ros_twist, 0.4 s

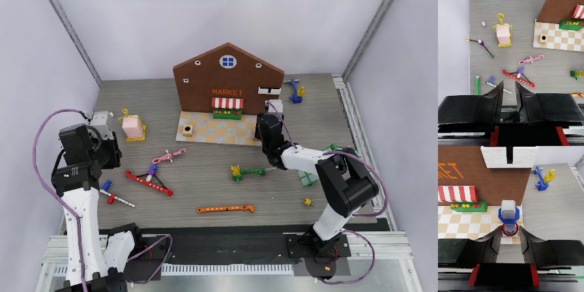R 427 -164 99, 92 -9 -38, -10 -100 0, 40. L 240 338 236, 76 -1 -65, 0 -100 1, 25. Camera -162 7 966, 50 1 -87, -1 -100 -2

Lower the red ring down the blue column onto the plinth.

right_twist: {linear: {x: 0.000, y: 0.000, z: -0.004}, angular: {x: 0.00, y: 0.00, z: 0.00}}
right_gripper: {position: 0.000}
left_twist: {linear: {x: 0.000, y: 0.000, z: 0.000}, angular: {x: 0.00, y: 0.00, z: 0.00}}
left_gripper: {position: 0.026}
